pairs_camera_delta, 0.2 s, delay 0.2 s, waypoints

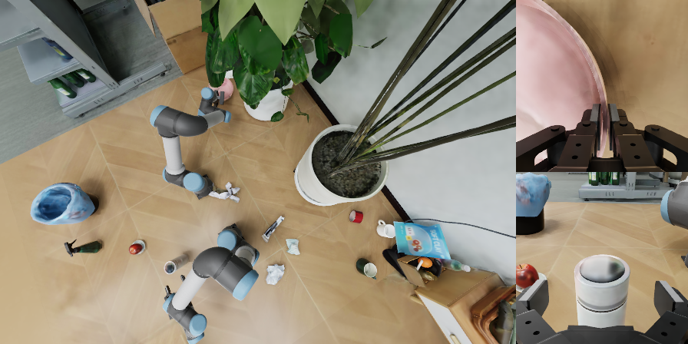R -456 600 1082, -55 -72 42, 82 -55 13, 85. L -315 -564 1558, 5 -19 98, -11 97 19, 6. Camera 1437, 0 -22 -97

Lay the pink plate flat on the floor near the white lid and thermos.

R: position x=+0 y=+1 z=-1 rotation rx=-0.4 ry=+0.3 rz=+0.4 grip=+1 | L: position x=-27 y=+27 z=-43 rotation rx=+0.0 ry=-0.4 rz=-0.7 grip=-6
